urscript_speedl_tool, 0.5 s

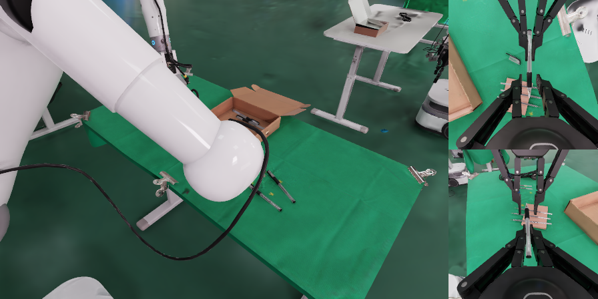R -137 584 795, -41 45 79, 89 0 46, 8. L -159 574 840, 15 94 -30, -89 0 -46, 28. Camera 663, 0 63 77, 100 0 0

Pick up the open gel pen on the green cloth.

speedl(in_tool([0.000, -0.001, 0.000, 0.00, 0.00, 0.00]), a=5) # right
rq_move(255) # right
speedl(in_tool([-0.005, 0.001, 0.015, -0.01, 0.01, 0.01]), a=5) # left
rq_move(255) # left
